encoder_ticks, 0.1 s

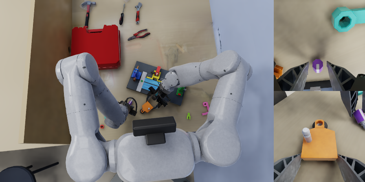R joints 2 -62 -60 -92 45 -21 29, 250 -56 14, -36 53 -77, 84 55 -1, 52. L joints -11 -84 74 -127 52 35 -35, 267 68 21, 39 -27 -88, 57 82 0, 30. Camera 22 50 1057, 30 -3 -95, -10 -99 0
2066,1345,1365,1000,2556,1810,2377,52,1925,1089,2893,601,2643,2446,1649,30

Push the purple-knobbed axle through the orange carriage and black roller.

2066,1345,1365,1000,2556,1810,2377,11,1931,1087,2893,606,2644,2446,1649,32
